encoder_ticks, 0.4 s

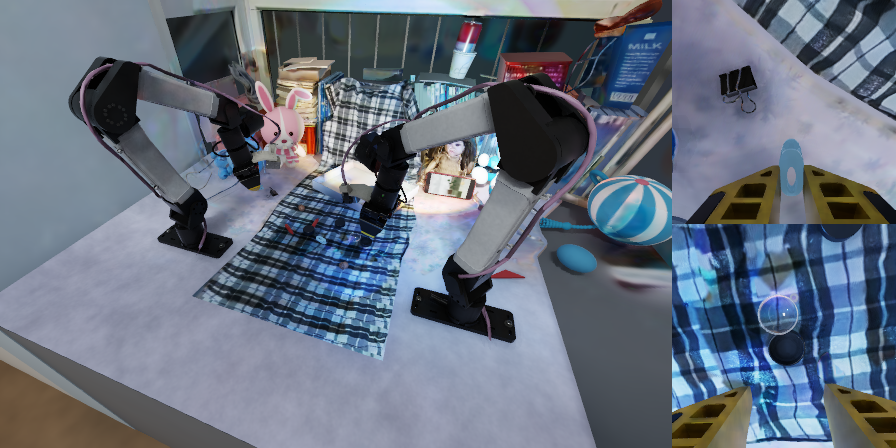R joints 55 83 52 -49 -6 -29, 143 -111 60, 1 19 -98, 100 -10 -1, 43. L joints -13 72 44 -52 7 40, 210 270 63, 12 -16 -98, -80 -60 0, 12. Camera -417 -215 532, 73 26 -63, 33 -94 -1
2670,2996,2639,1490,1981,1713,43,1902,2872,2546,1452,2133,2502,12

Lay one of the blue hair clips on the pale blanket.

2668,3018,2640,1504,1972,1656,43,1902,2881,2519,1488,2132,2502,0
